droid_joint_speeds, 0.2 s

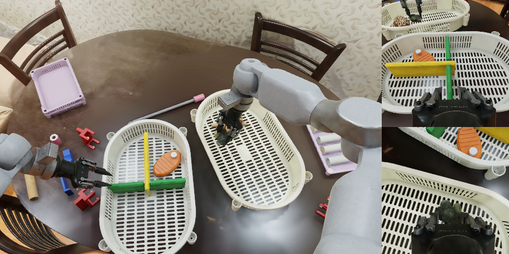R joints 12 48 -73 59 15 7 -70, 543 -297 83, -8 24 -97, 95 31 0, 44. L joints -1 -42 61 -70 -37 -3 67, 488 113 130, -15 -68 -72, -98 22 0, 33. Camera 66 -25 1026, 50 -16 -85, -30 -95 0

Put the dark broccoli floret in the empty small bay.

[0.20, -0.02, 0.04, 0.19, 0.07, -0.30, -0.18, 1.00, 0.00, 0.00, 0.00, 0.00, 0.00, 0.00, 0.00, 0.68]
